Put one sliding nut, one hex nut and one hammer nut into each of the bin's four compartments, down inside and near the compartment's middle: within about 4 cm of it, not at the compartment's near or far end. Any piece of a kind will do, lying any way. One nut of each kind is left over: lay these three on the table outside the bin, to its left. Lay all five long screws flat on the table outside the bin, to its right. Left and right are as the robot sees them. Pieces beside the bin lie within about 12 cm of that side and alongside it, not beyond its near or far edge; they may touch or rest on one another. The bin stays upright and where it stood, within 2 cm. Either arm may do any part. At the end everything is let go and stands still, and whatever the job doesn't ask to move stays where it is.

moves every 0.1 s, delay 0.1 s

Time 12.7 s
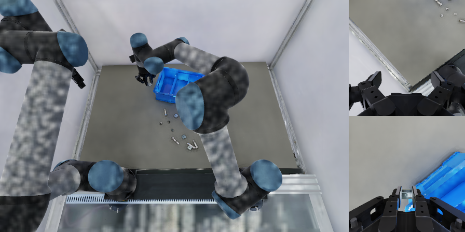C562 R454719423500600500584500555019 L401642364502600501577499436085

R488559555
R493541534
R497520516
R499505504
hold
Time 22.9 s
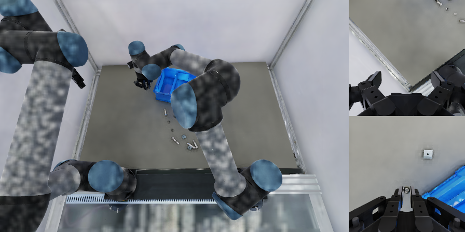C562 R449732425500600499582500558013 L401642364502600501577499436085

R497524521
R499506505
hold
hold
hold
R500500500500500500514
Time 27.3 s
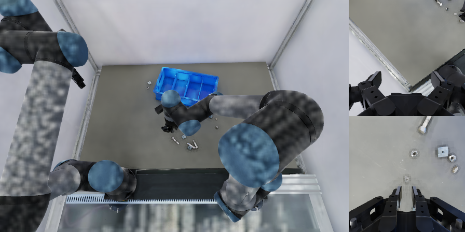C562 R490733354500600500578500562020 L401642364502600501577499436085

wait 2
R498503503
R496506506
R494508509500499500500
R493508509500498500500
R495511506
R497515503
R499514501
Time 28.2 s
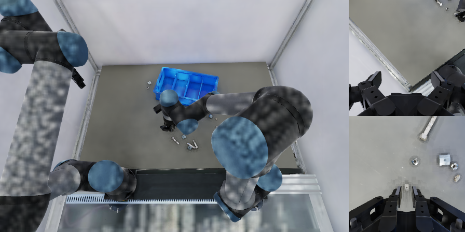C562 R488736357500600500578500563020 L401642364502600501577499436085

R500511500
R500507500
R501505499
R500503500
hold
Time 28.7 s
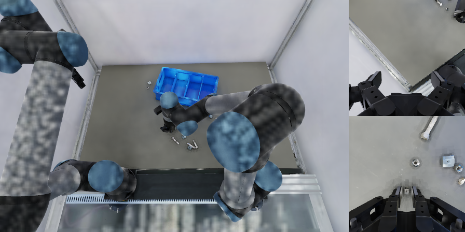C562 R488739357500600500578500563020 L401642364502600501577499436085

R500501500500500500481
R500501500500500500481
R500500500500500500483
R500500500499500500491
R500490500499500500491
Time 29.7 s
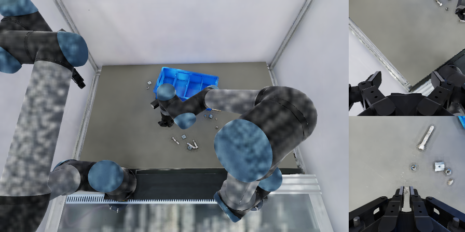C562 R485727361500600500577500563009 L401642364502600501577499436085

R469464550
R470464550
R471465550
R471466551
R471466551
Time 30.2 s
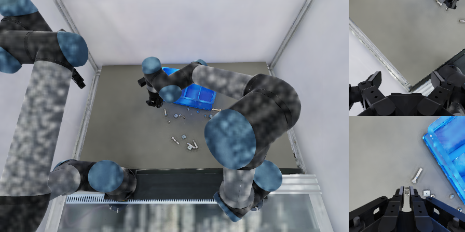C562 R470711382500600500577500564009 L401642364502600501577499436085

R471466551
R483478534
R494491517
R503501503
R503500504
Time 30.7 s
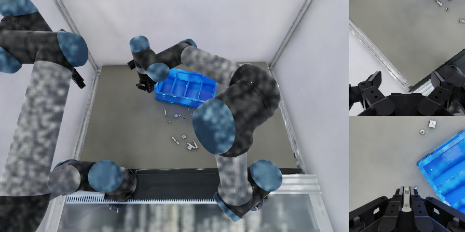C562 R461701396500600500577500564009 L401642364502600501577499436085

R502500503
R502500502
hold
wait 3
R496507506
R485526522
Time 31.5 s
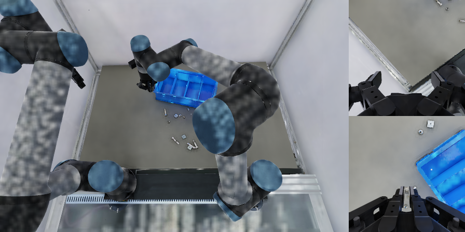C562 R462701397500600500577500563009 L401642364502600501577499436085

R472552541
R464574554
R464585554
R470581545
R481559529
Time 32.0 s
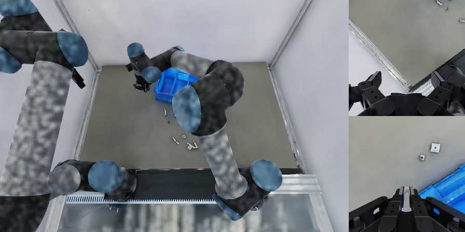C562 R449727416500600500577500563009 L401642364502600501577499436085

R491528513
R498507504
hold
hold
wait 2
R499500500500500500514
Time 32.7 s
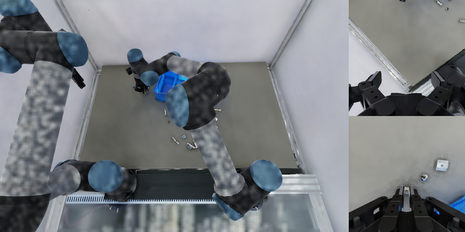C562 R446738421500600500578500563009 L401642364502600501577499436085

R499500500500500500507
R499489500500500500507
R500478499
R503458496500498500512
R505445492500496500512
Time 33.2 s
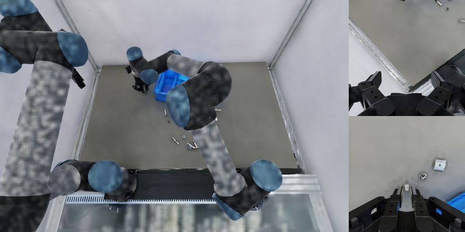C562 R446734421500600500577500563017 L401642364502600501577499436085

R516445477500494500510
R526453463500494500500
R534460453500494500500
R535459453501495501500
R523473470501497501500
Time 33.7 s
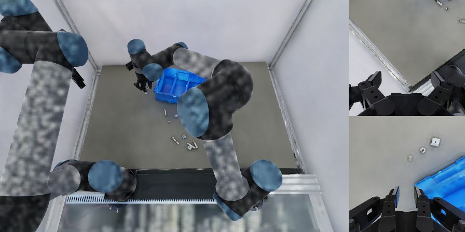C562 R455714408501600499572500570028 L401642364502600501577499436085

R511487487
R500498500
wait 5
R503502497
R509510488
R519520475
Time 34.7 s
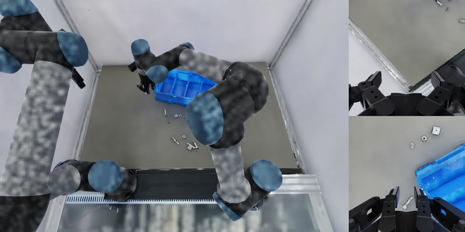C562 R461711401500600500571500571028 L401642364502600501577499436085

R529530461
R537535452
R541538445
R542536443
R539532445
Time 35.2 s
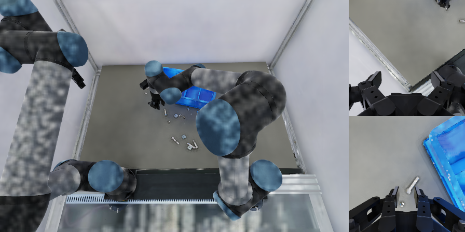C562 R476726380500600500571500571028 L401642364502600501577499436085

R533524455
R522515470
R510506487
R502501497
R500500500
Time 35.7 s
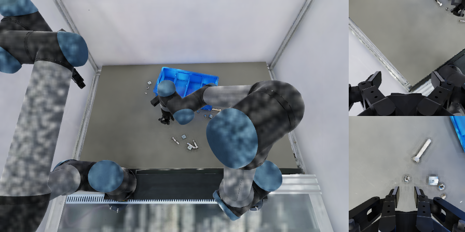C562 R485733367500600500571500571028 L401642364502600501577499436085

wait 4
R497503503
R495505505
R492508508
R492508507
R493512504
R496515501
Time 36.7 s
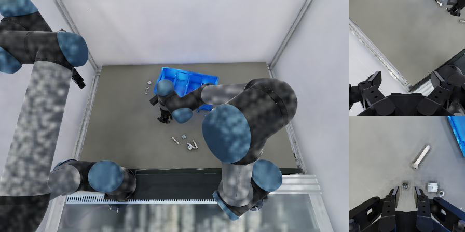C562 R483735370500600500571500571028 L401642364502600501577499436085

R497514499
R498511498
R499507497
R499506497
R499503497
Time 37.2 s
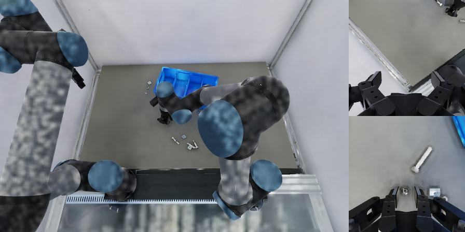C562 R483739371500600500571500571028 L401642364502600501577499436085

R499502497
R499502497499499499472
R498501497499499499472
R499501498500499500475
R499500499500500500488
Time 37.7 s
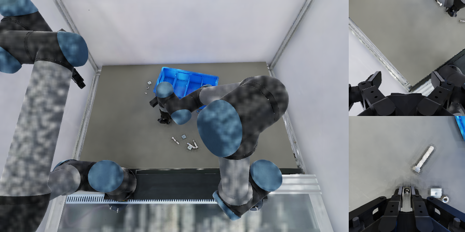C562 R483739370500600500570500571012 L401642364502600501577499436085

R500489500500500500488
R500479500499500500488
R499462512500492500490
R498454524500485500490
R497450542501480500490
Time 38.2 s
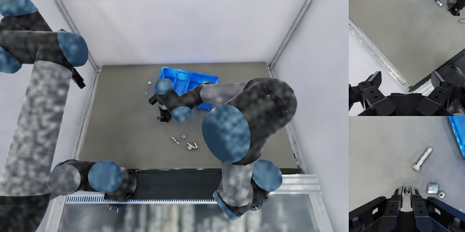C562 R482729373500600499564500577013 L401642364502600501577499436085

R497454549500480500490
R497456556501480500490
R498457556500479500490
R499458555500479500490
R499458555500479500490
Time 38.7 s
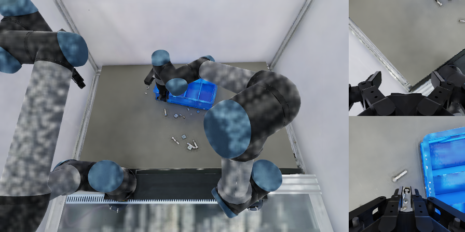C562 R480711393500600500539500592013 L401642364502600501577499436085

R500474536500487500490
R501489518500495500490
R502501502
R502500502
R502500502
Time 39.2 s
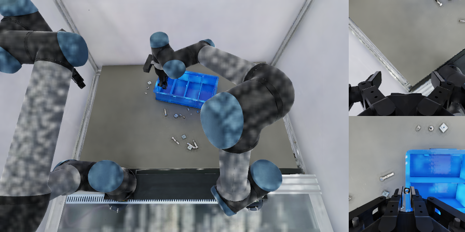C562 R479703404500600500525500597013 L401642364502600501577499436085

R502500502
R502500502
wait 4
R499509507
R496533524
R494563544
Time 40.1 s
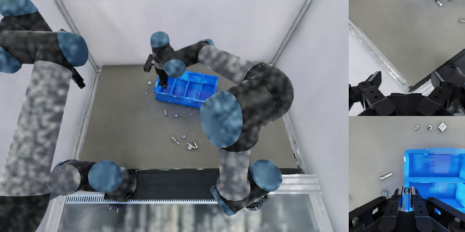C562 R479706407500600500526500597013 L401642364502600501577499436085

R494584554
R497585550
R499564534
R500532516
R500509504
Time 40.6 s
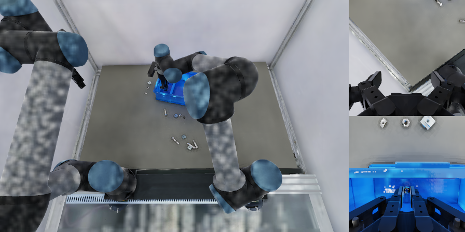C562 R478736424500600499526501597013 L401642364502600501577499436085

hold
hold
hold
R500499500500500500514
R500499500500500500507
R500488500500500500507
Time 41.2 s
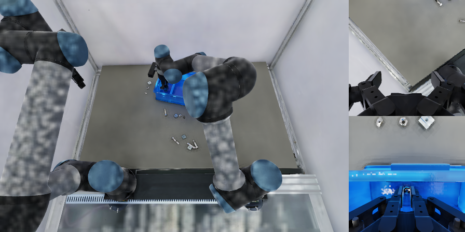C562 R478737425500600499526500597017 L401642364502600501577499436085

R500477500
R501458497500507500500
R502447495500515500500
R508448477501521500500
R513457462501521500500
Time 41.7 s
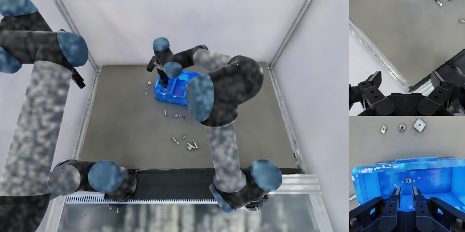C562 R479723423500600499536501593020 L401642364502600501577499436085

R517464449501521500500
R515463449500521500500
R515464447500521500516
R515465446500520500516
R508477464500512500514
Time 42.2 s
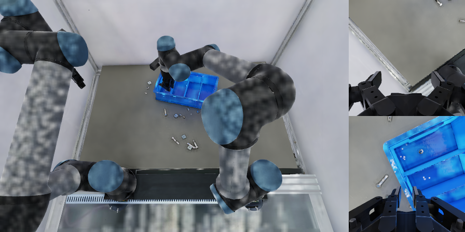C562 R487707403500600499565500576027 L401642364502600501577499436085

R502489482500505500500
R497499496
R497500496
R497499497
R497499497
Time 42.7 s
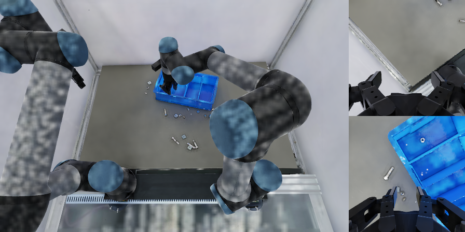C562 R489704397500600499571500571036 L401642364502600501577499436085

R498499498
R499499498
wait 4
R501510496
R504533485
R509560470
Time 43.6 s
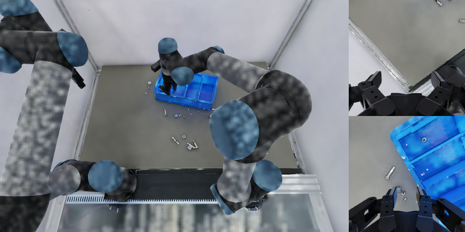C562 R489707394500600500570500571036 L401642364502600501577499436085

R514576457
R517571454
R514550464
R507525481
R502508495
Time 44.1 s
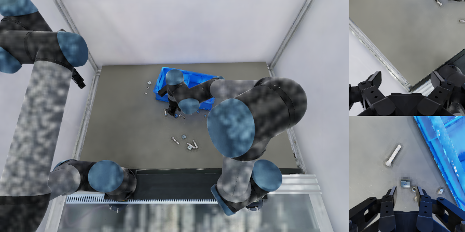C562 R494731379500600500570500571036 L401642364502600501577499436085

R500503500
R500502500
R500502500
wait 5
R498503503
R495506506
R492508508
R491507507
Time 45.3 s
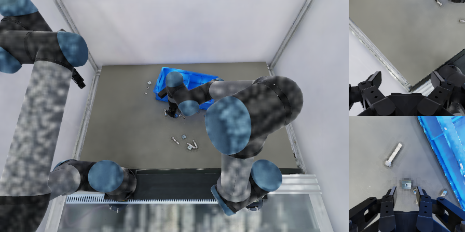C562 R493734379500600499570500571036 L401642364502600501577499436085

R494510504
R497513502
R500513500
R500510500
R500506499
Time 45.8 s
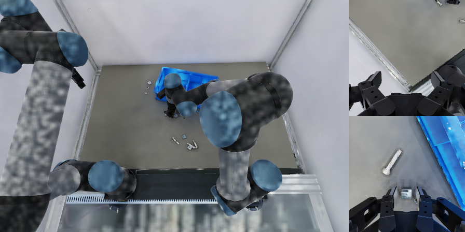C562 R492739381500600500570500571036 L401642364502600501577499436085

R500504499
R500501499
hold
R501500499500500500465
R501499499500500500465
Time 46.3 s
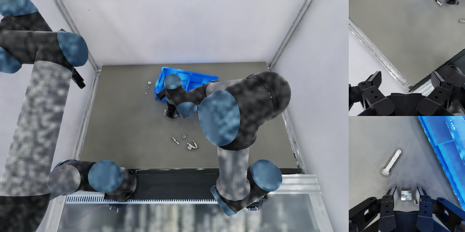C562 R492739381500600500570500571034 L401642364502600501577499436085

R500499499500500500467
R500499500500500500482
R500480500500500500482
R500462501500500500482
R499443502501496500490
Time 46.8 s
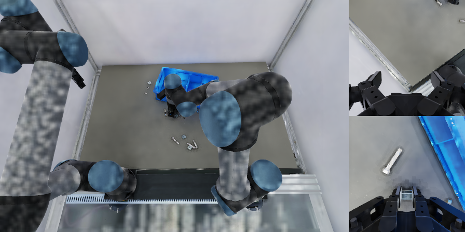C562 R492734380501600499570500571019 L401642364502600501577499436085

R499440504501492500490
R495447522501489501490
R491457540500489501490
R489466554500489500490
R490467555500489500490
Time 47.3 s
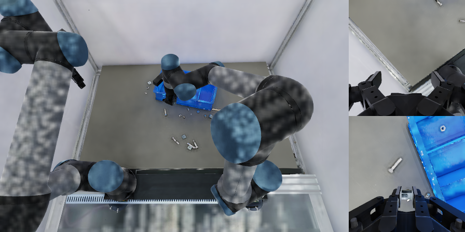C562 R489714389500600500561500580019 L401642364502600501577499436085

R491468555500489500490
R491468555500489500490
R491468554500489500490
R491468555500489500490
R496480536500494500490
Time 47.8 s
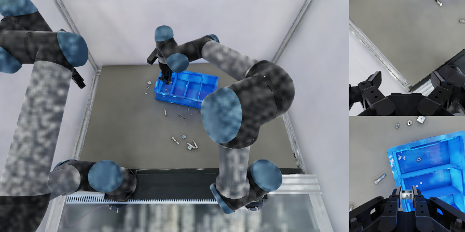C562 R484699412500600500545500589019 L401642364502600501577499436085

R500492518
R504502502
R503500503
R503501502
R503500503
R502501502
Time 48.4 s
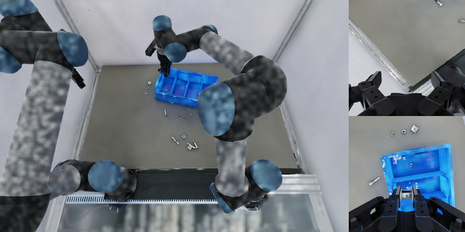C562 R483696419500600500542500591019 L401642364502600501577499436085

hold
hold
hold
R497524511
R492579532
R490630546
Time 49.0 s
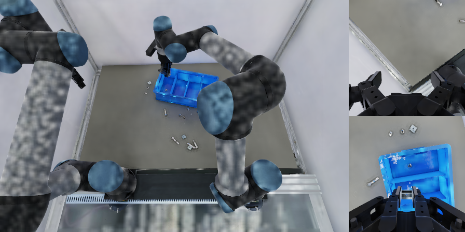C562 R482701421500600500542500591019 L401642364502600501577499436085

R493600533
R497570518
R499525506
R500520504
hold
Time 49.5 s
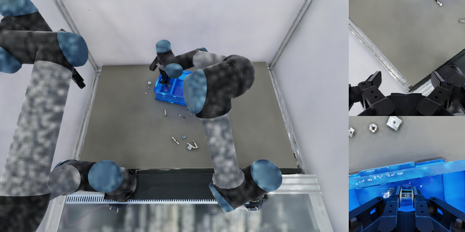C562 R480736433500600500542500591019 L401642364502600501577499436085

hold
R500498500
R500498500
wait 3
R499499500500500500514
R499499500500500500508
R500488500500500500508
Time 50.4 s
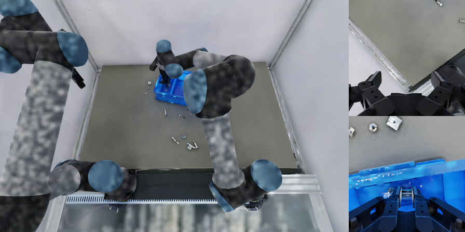C562 R480736433500600500542500591023 L401642364502600501577499436085

R500478500
R501458497500498500500
R502448494500496500500
R510448476500494500500
R516457460500494500500
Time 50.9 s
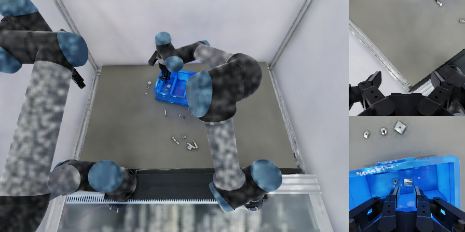C562 R481719430500600500538500592027 L401642364502600501577499436085

R521464448500494500500
R521464448500495500500
R521465448500494500500
R521465447500494500500
R521466447500494500500
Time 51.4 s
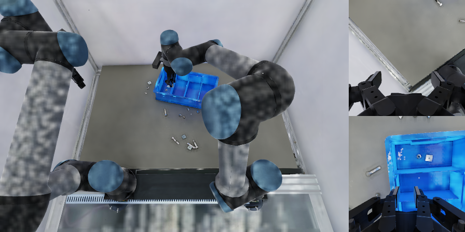C562 R490705409500600500531500595027 L401642364502600501577499436085

R521466447500495500500
R513478466500496500500
R505490484
hold
R499502499
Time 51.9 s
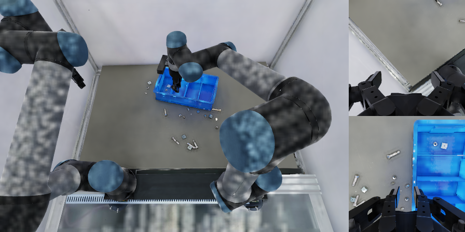C562 R497695394500600500525500597027 L401642364502600501577499436085

R499502499
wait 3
R500510498
R502533493
R505562485
R509583475
R512585468
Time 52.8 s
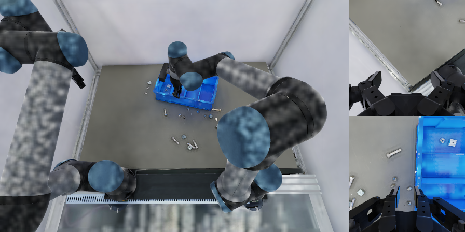C562 R498713389500600500525500597027 L401642364502600501577499436085

R513573466
R510548474
R505522486
R501505496
hold
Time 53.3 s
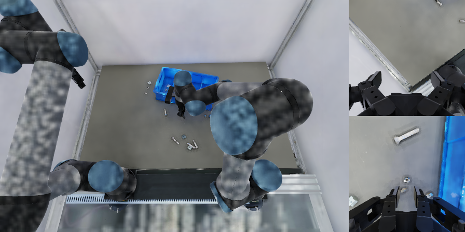C562 R502733379500600500525500597027 L401642364502600501577499436085

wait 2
R495503501
R492505502
R489508503
R490507503
R493510502
R496513502
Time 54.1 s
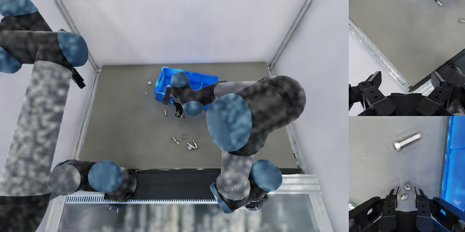C562 R499736380500600500525500597027 L401642364502600501577499436085

R499512502
R499510501
R500505500
R500504500
hold
